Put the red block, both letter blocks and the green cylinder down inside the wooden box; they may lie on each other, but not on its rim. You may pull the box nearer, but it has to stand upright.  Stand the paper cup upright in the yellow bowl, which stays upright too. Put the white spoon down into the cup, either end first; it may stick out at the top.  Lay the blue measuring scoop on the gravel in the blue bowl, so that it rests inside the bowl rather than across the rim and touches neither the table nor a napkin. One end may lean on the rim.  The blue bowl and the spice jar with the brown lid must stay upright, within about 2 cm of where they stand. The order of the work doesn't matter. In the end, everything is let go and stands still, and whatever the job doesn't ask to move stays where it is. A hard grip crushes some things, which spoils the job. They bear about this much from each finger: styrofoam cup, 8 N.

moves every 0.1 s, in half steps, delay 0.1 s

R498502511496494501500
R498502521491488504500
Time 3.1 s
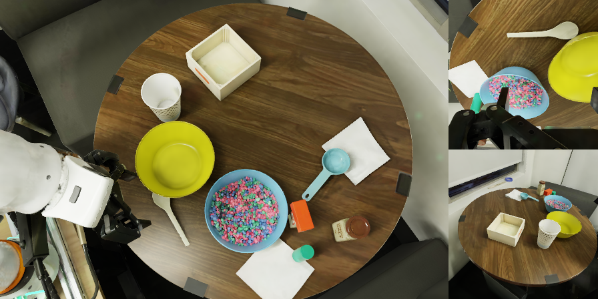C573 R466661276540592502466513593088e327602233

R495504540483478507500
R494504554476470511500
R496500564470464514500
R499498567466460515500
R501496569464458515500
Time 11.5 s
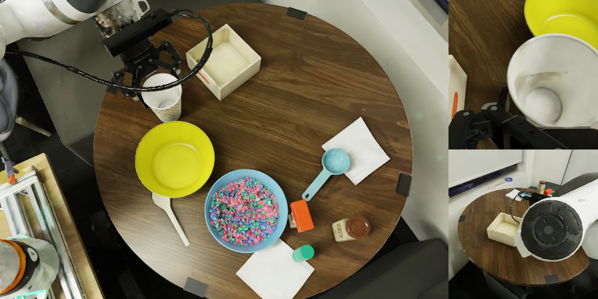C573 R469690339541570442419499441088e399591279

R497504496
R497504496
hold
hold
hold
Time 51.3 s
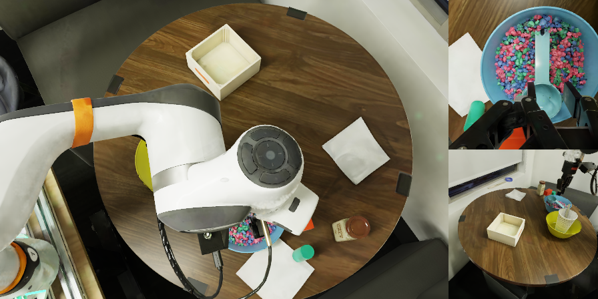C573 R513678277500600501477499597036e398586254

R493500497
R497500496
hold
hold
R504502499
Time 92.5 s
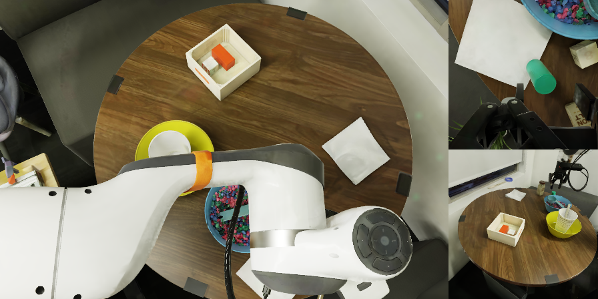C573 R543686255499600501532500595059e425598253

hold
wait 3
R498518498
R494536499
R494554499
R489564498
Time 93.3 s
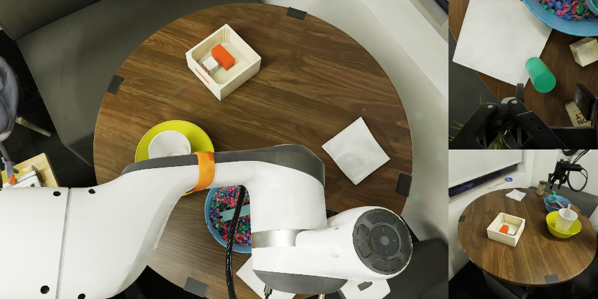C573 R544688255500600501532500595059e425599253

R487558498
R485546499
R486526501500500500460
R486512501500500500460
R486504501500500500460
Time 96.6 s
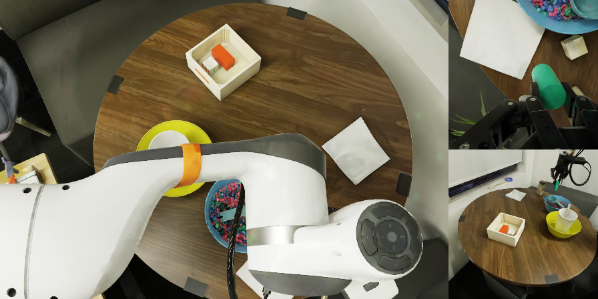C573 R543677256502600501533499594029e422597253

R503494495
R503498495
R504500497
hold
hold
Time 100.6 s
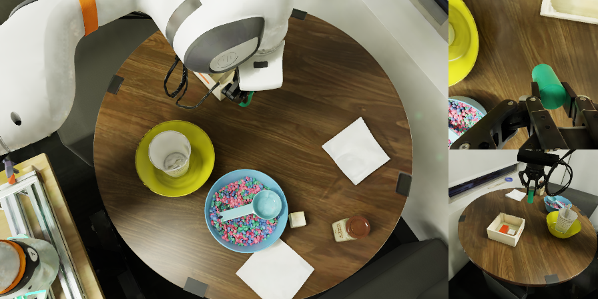C573 R513669334499600500567501574029e412593270

R469502592500512498490
R469506594500512500490
R469508592500512500490
R470522587500512500490
R473534583500512500490
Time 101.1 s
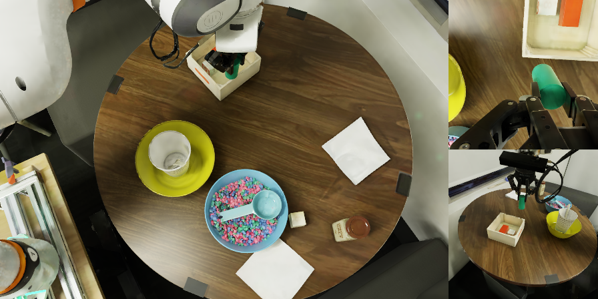C573 R507669350500600500573500568029e413596275

R480558563500510500490
R487574547502508500490
R499586527
R502592510
R500588502
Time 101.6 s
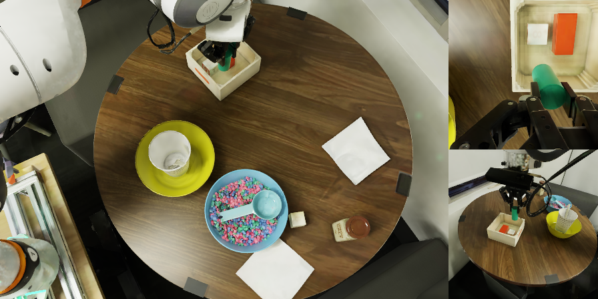C573 R503680359499600498577502564029e415599280

R498582498
R496564499
R496548499
R494530499503500495514
R496516499503500495511
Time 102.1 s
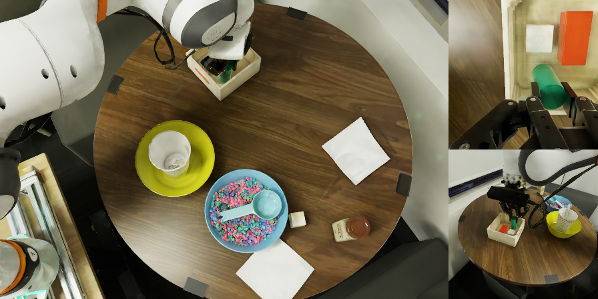C573 R504694359498600498577503564029e417601282

R496496501505500495511
R496480501506500497505
R496456499
R495432497
R499416484
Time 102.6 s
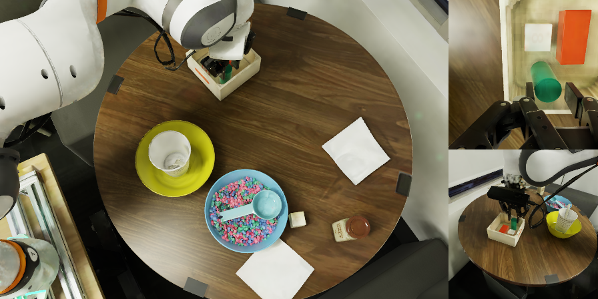C573 R504692359500600499577501564040e417601281

R498408470
R500422467
R498438470
R494464481
R490484492503496504500
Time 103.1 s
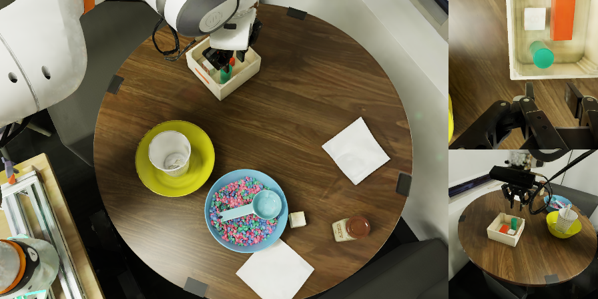C573 R507678355501600499578500562040e415598278

R487496498503494504500
R486498501503494504500
R486498501503494504500
R486498501503496504500
R488498500503496504500
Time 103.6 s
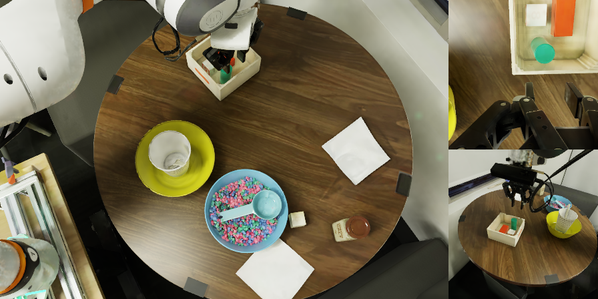C573 R507677354501600498578500563040e414598278

R488498502503496504500
R488498502502496502500
R488498502502496502500
R488498502502496502500
R488498502502496502500
R488498502502496502500
R488498502
R488498502
R490498500
R490500500
R491500498
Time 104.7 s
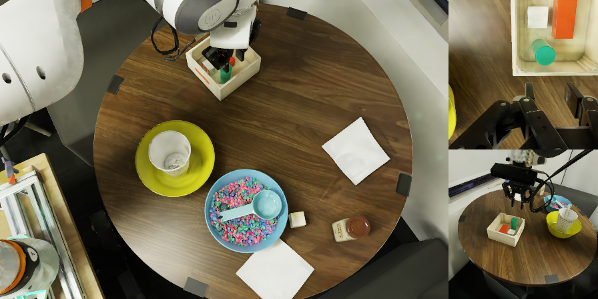C573 R506676355501600499577500564040e414597278

R493502497
R493502497
R493502497
R493502497
R493502497
R495502497
R497502496
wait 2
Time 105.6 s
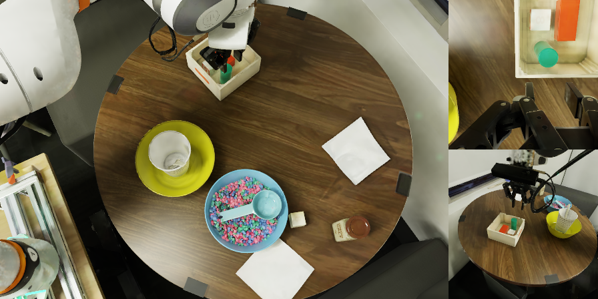C573 R505676354500600499577501564040e414597277

hold
hold
R504500501
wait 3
R513502483502492500519
R521502463502486500519
R533504439502478500516
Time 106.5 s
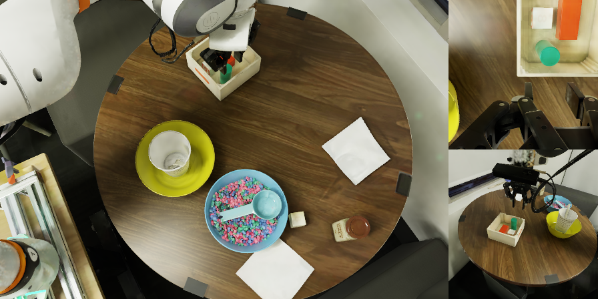C573 R505677353500600499576501566046e414597277

R538504423502474500508
R541504417502472500500
R541504417502470498500
R539506419504470497500
R537506419504468497500
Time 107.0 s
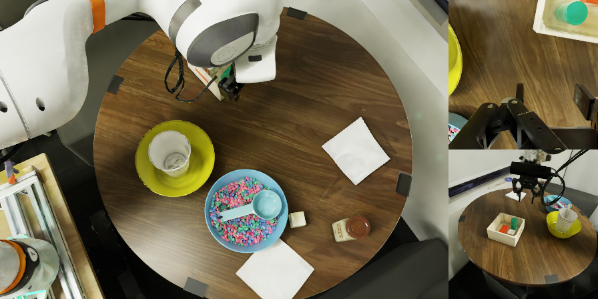C573 R513677338499600499563502577059e414595272

R537506419502468498500
R537506419502468498500
R538506421502468498500
R540506423502468498500
R540506423502468498500
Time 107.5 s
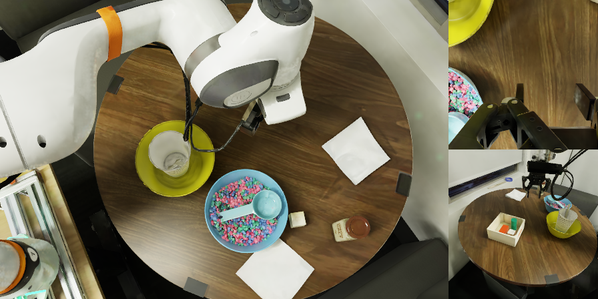C573 R520678321499600499547501589059e415594268

R542504423502470498500
R542504423502470498500
R544506422502468498500
R544506422502468498500
R546508424502468498500
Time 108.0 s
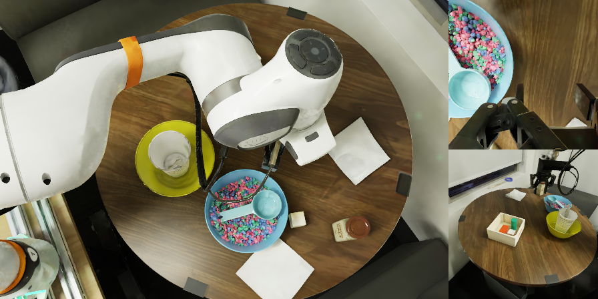C573 R527678304498600499528501596059e416594264

R548510423501468496500
R551512425501468496500
R555516426502468498500
R554520431502470498500
R548518452500478498500
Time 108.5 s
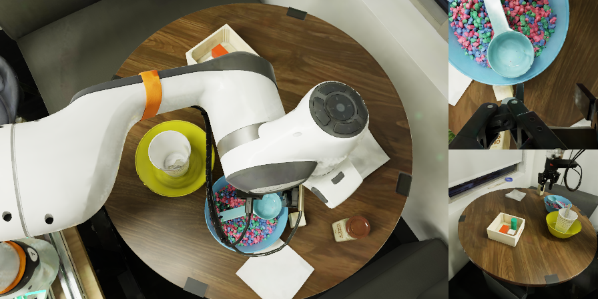C573 R533679287499600500508500600059e418594260

R548518462500480498500
R547516471500480498500
R548516472499482496500
R546516473501484496500
R541512482501490496500
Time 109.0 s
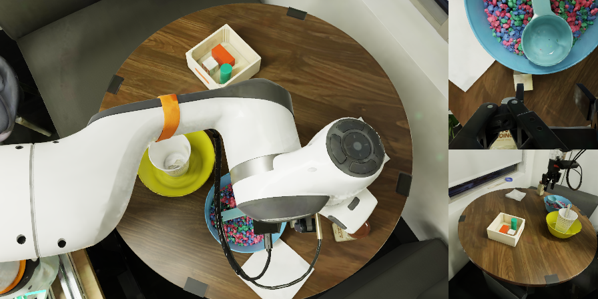C573 R536682278499600500496500600059e420596258

R538512487500492498500
R537510491500492498500
R535512491500492498500
R535512489500492498500
R534512487500492498500
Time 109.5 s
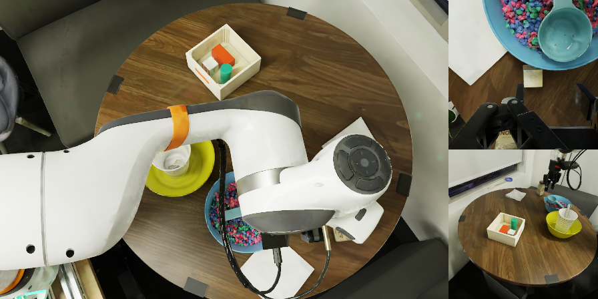C573 R538683275499600500490500600059e422597257

R536512487500494498500
R533510492
R532508498
R529506503
R529504503
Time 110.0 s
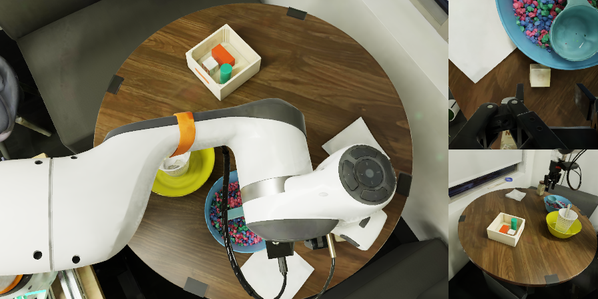C573 R540685272498600500487500599059e423597256

R527504503
R527504503
R527504503
R527506503
R527506503
R527506503
R527504503
R527504503
R523504504
R521504502
R519504502
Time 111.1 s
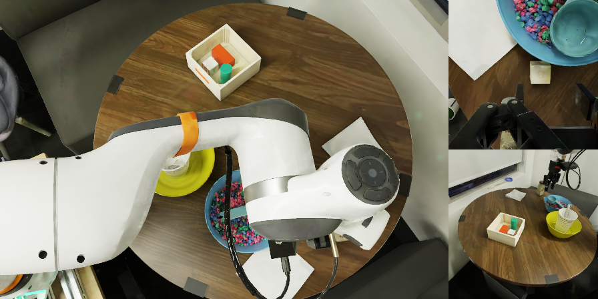C573 R541685273499600500487500599059e424598256

R517502503
R517502503
R517502503
R517502503
R517502503
R517504503
R515504501
R510504500
R506502501
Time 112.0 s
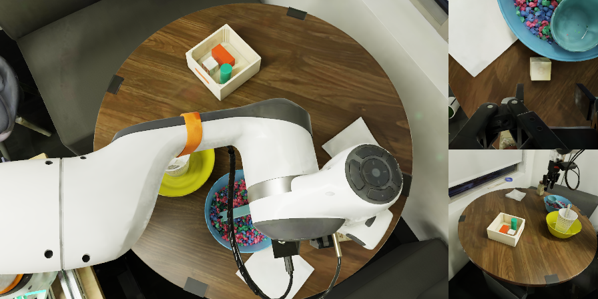C573 R542685273499600500487500599059e425599257

R506500501
R504500501
R504500501
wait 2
R502520500
R500542500
R498566500
R494584499
R489586498
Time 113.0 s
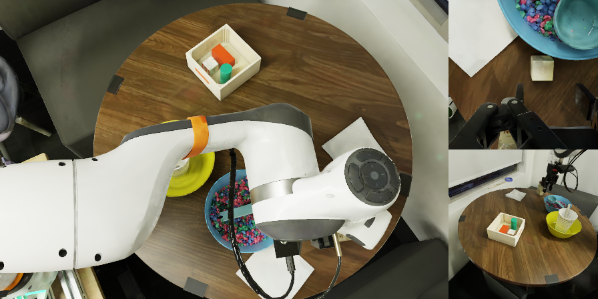C573 R544690273499600500487500599059e427600257

R487578498
R487560498
R487542498
R488524500500498498460
R488510500500498498460
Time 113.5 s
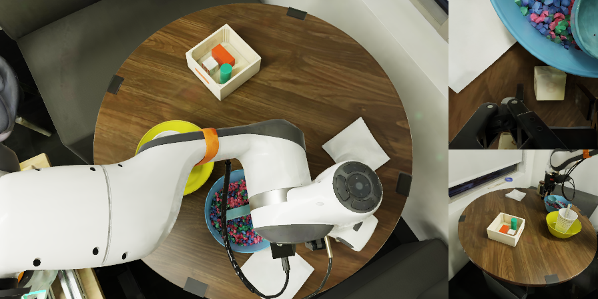C573 R544703273499600500487500599057e430603257

R488504500500498498460
R488502500500500498460
R485502499500500500463
R485502499500500500471
R485502499500500500471
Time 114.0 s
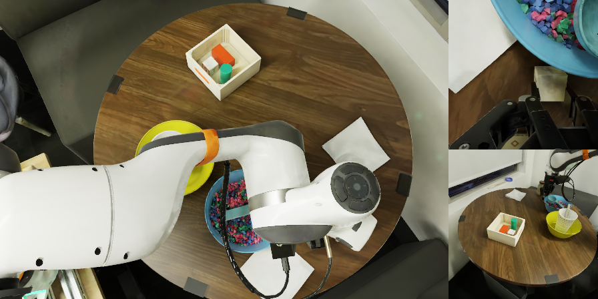C573 R544704273500600500487500599029e430603257

R485502499500500500471
R485502499
R485502499
R485502499
R485502499
R488480500
R492460500
R498424500
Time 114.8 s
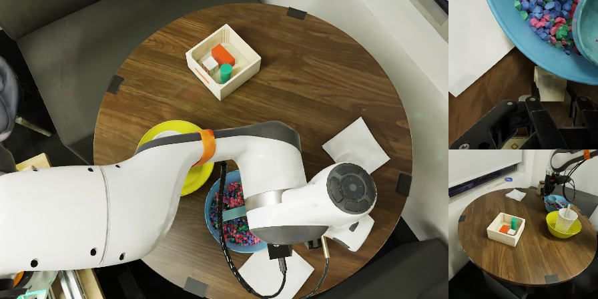C573 R543704273500600500487500599029e429602257

R500392500
R500390498
R502398500
R504434499
R504464499
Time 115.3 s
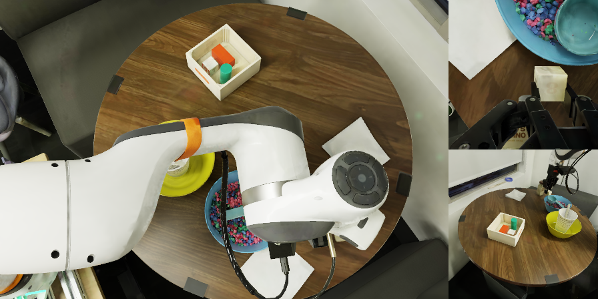C573 R542689273502600501487500599029e424598256

R506484499
R506490499
R506490501
R506490501
R508490500
R508490500
R508490498
R508490498
R508490498
R508490500
R508490500
R510490500
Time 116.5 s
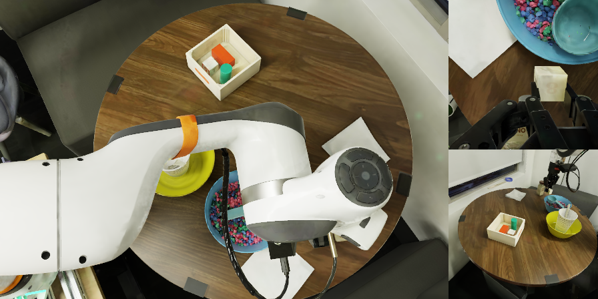C573 R542687273501600501487500599029e424598256

R513490502
R513492502
R513492502
R513492502
R513492502
R513492502
R513492502
R510494500
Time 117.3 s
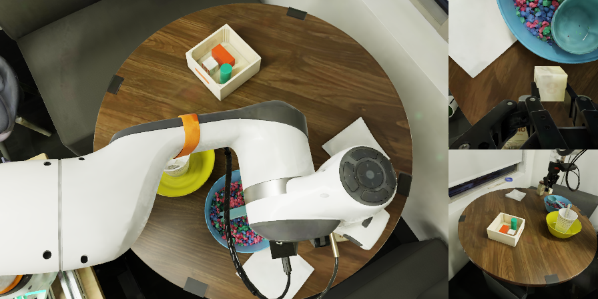C573 R542686273500600500487500599029e424598256

R506498501
hold
hold
hold
hold
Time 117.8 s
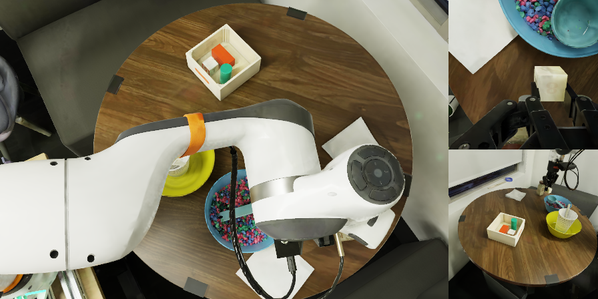C573 R543686273500600500487500599029e426599257

hold
R491488516500496500490
R484478534500494500490
R474468556498490500490
R467458570498488498490
R462456577498486498490
R459458575498488498490
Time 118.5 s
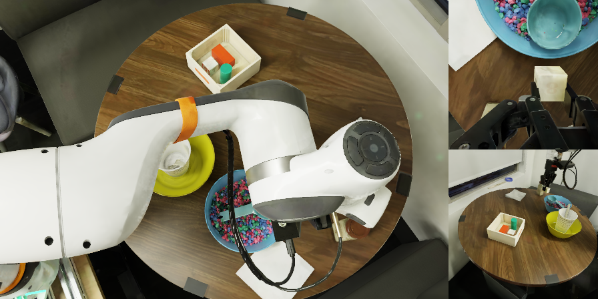C573 R541682282499600501481498598029e425599258

R459466573496488499490
R459472571496488499490
R459480573496488499490
R459484573496488499490
R459490573496490499490
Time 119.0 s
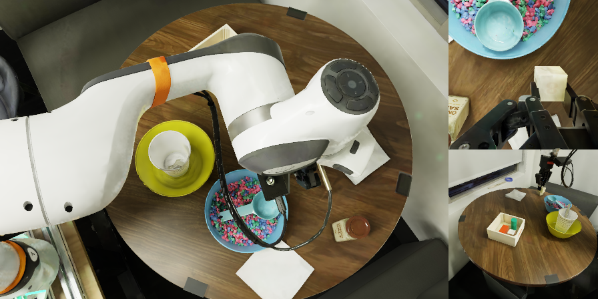C573 R535677299499600502472498596029e421597262

R459492573495490497490
R459494575495490497490
R459496575495488497490
R459496575495488497490
R459496573496488499490
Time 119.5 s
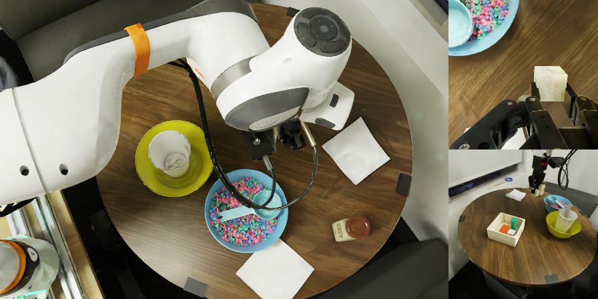C573 R528676315499600502464498593029e420597266

R461496573496490499490
R463496574498490498490
R468498575497490496490
R470498577497488496490
R473500581495488497490
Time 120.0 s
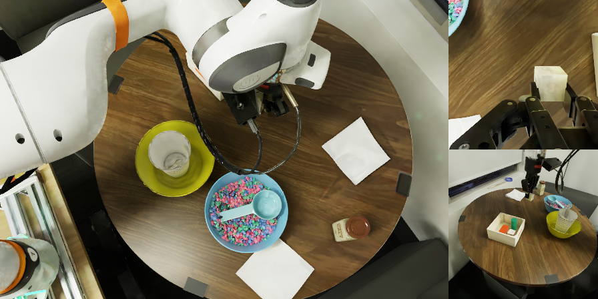C573 R521675331499600502456498590029e418597269

R473502583495488497490
R475502582496488499490
R475504584498490498490
R477502584498490498490
R477502584497490496490
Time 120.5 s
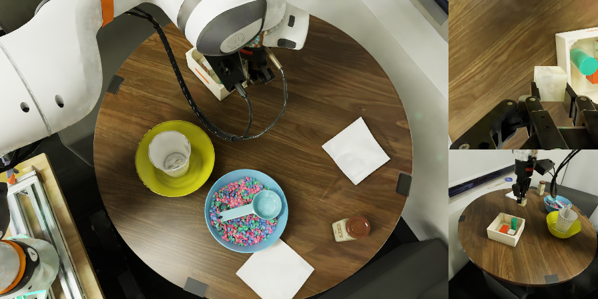C573 R513675349499600501447498585029e419599275

R477502584497488496490
R476502586497488496490
R476504586498488498490
R476508586498488498490
R479522583498490498490
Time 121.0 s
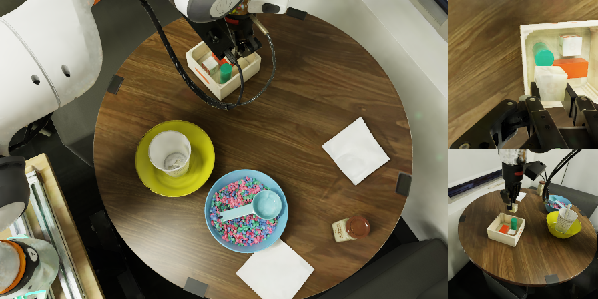C573 R507676364499600501440498580029e420602280

R483536581497490496490
R490558563497494496490
R495574546497496496490
R504578530
R512576518
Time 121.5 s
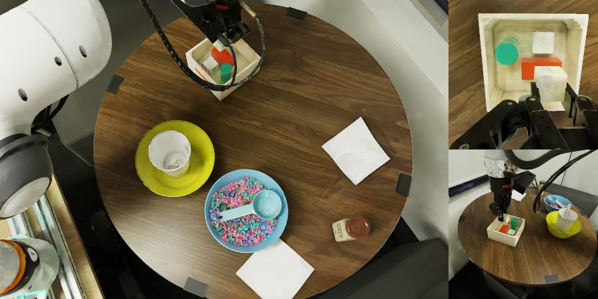C573 R502685376497600499436499577029e423608287

R512562512
R509548506501500494490
R505530503501500494514
R504518501501502494510
R504490501500502492510
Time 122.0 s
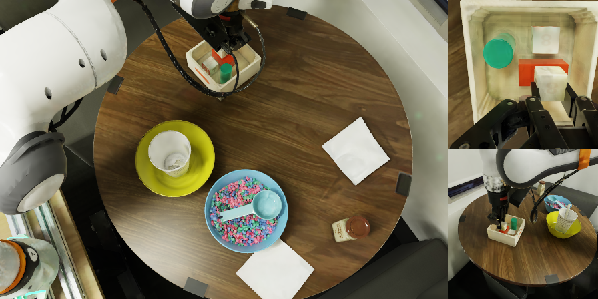C573 R503694377497600499435498576032e425611289

R504470501500502492500
R504430501500500492500
R502394500501500494500
R492366491499500494540
R486352489499500496540
